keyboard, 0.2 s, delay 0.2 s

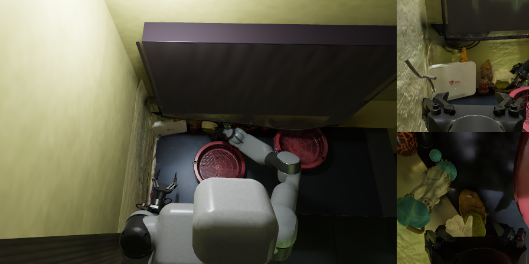R 67 1496 597, -42 77 49, -45 29 -85, 86. L -178 1335 286, 19 26 95, 98 1 -19, 89. Camera 1540, -1 93 36, 100 1 0

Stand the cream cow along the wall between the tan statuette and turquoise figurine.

R> d6 r10 s6 z4
